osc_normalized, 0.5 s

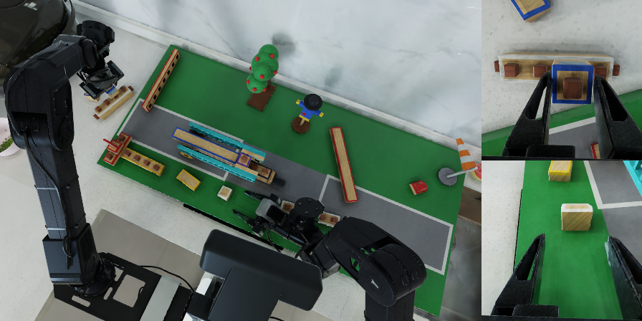R 264 42 55, 15 94 -31, 99 -17 -1, 53. L 439 537 79, 14 38 -92, 92 -38 -1, 31. Camera 179 19 740, 27 10 -96, 35 -94 0

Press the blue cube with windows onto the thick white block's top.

[0.000, -0.001, -0.002, 0.000, 0.000, 0.000, -0.06, -0.007, 0.002, -0.056, -0.017, -0.015, 0.004, 1.00]
